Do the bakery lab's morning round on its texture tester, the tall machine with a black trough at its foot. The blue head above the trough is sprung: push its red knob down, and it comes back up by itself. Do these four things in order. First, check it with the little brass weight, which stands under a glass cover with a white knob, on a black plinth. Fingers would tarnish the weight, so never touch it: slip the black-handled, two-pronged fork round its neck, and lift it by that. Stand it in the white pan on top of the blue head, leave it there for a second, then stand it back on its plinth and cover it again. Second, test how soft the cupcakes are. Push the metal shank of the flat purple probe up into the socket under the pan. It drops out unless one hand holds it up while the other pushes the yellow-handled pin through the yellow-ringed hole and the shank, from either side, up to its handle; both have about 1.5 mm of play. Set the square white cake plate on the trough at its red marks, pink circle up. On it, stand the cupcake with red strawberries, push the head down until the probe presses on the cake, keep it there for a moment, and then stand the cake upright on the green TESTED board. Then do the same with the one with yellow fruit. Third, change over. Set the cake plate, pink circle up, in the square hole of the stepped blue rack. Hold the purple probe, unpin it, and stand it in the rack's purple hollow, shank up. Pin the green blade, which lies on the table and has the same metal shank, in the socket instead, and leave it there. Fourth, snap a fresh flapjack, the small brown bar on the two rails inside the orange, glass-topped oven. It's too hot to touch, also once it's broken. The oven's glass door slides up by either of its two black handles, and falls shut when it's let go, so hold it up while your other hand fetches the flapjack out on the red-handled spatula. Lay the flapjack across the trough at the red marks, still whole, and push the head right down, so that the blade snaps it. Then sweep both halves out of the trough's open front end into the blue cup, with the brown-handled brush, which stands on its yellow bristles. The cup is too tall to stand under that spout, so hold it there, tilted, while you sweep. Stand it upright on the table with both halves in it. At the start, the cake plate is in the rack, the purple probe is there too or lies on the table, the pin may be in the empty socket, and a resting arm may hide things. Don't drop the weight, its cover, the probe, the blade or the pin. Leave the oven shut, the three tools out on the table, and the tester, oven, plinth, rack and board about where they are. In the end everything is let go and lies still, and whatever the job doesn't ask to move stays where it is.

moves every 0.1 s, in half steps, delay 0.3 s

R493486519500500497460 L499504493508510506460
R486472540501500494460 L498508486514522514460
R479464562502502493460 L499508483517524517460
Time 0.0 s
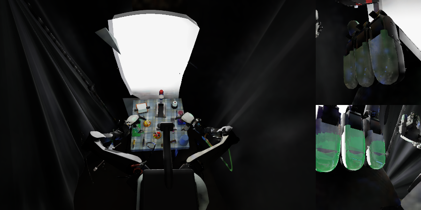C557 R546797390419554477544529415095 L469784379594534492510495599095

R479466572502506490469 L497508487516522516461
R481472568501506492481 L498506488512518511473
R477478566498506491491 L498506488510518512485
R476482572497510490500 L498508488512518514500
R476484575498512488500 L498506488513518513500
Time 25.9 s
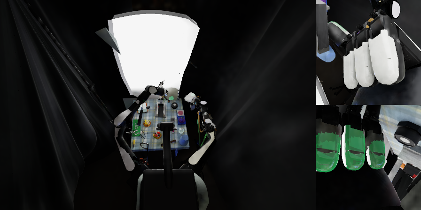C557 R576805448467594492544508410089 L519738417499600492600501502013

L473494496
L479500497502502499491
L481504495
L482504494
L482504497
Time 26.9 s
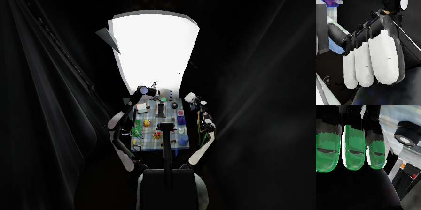C557 R576805448467594492544508410089 L507737414499600493600501498013

hold
hold
hold
L503510497
L505520496
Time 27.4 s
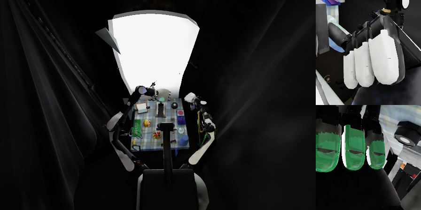C557 R576805448467594492544508410089 L505737413499600492600500498013

L505526496
L499528498
L498516501
L499508498
L500502487
L498502476
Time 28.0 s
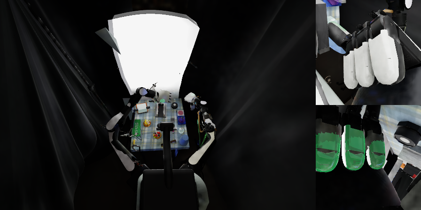C557 R576805448467594492544508410089 L506741413500600493600500497013

L498502470
L499500474
L499502480
L498502488
L497502490
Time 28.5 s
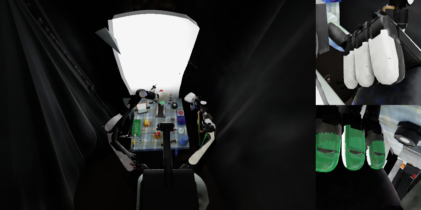C557 R576805448467594492544508410089 L506741408500600492600500497013

L498502488
L498500486
L499502483
L498502488
L499502496
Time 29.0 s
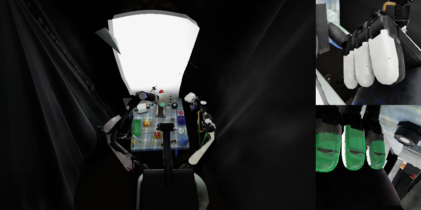C557 R576805448467594492544508410089 L506741405500600492600500497013

hold
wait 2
L498502507501502502491
L499502511
L501504507
L500504503
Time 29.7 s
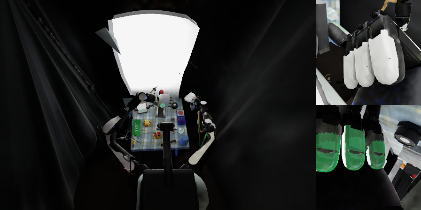C557 R576805448467594492544508410089 L506741404499600493600500497013

L500502500
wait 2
L501506504
L499506508498500501491
L498506507
L498502504
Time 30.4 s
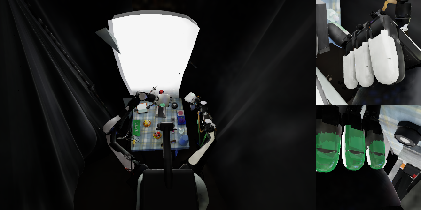C557 R576805448467594492544508410089 L506741405499600494600501496013

hold
hold
hold
hold
L501502507
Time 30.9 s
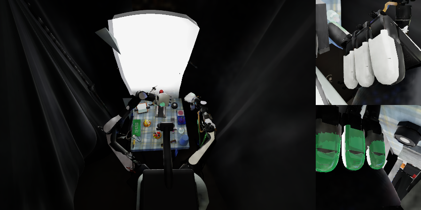C557 R576805448467594492544508410089 L506742406499600493600501497013

L500502516
L501502520
L500500518
L500500516
L502500514
L500500516
L500500516
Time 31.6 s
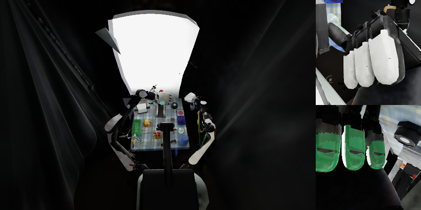C557 R576805448467594492544508410089 L506742410499600493600501497013

L501500510
L501500504
hold
hold
hold
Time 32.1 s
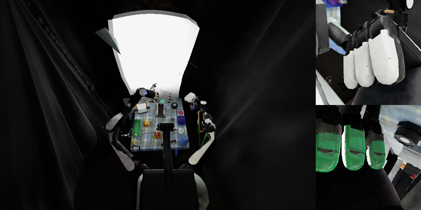C557 R576805448467594492544508410089 L506741413499600493600501497013

L500492500
L500484500
L498470501
L501458502
L522458498502498499491
L543462493502496499491
